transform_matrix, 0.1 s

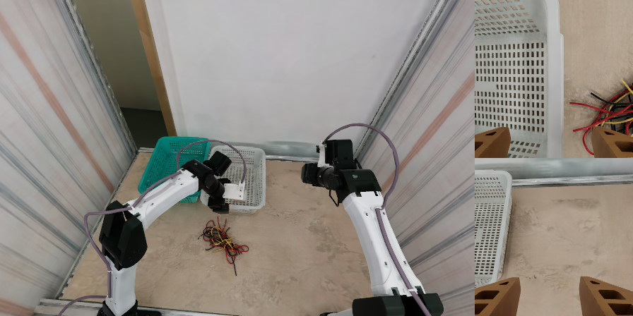R 402 -261 314, 70 5 -72, 0 -100 -7, 41. L 377 28 156, 20 -34 -92, -98 0 -21, 57. Camera -89 -36 880, 69 4 -72, 7 -100 1
right matrix: 0.717 -0.001 0.697 0.402 -0.048 -0.998 0.049 -0.261 0.695 -0.069 -0.716 0.314; gripper: 0.041
left matrix: -0.078 -0.977 0.199 0.377 -0.939 0.005 -0.344 0.028 0.335 -0.214 -0.918 0.156; gripper: 0.057

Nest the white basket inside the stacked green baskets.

right matrix: 0.717 -0.001 0.698 0.402 -0.049 -0.998 0.049 -0.260 0.696 -0.069 -0.715 0.314; gripper: 0.042
left matrix: -0.082 -0.977 0.195 0.378 -0.941 0.012 -0.338 0.023 0.328 -0.211 -0.921 0.134; gripper: 0.058
